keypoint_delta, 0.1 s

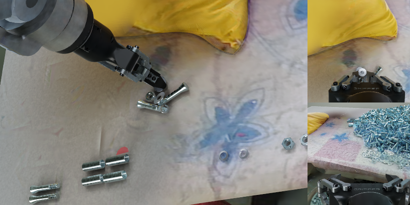R 106 600 183, -19 58 79, 98 3 21, 103. L -438 695 483, 5 100 6, 79 0 -62, 20. Camera 710, -47 74 48, 84 54 0

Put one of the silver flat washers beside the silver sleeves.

L500494499496500503503500497
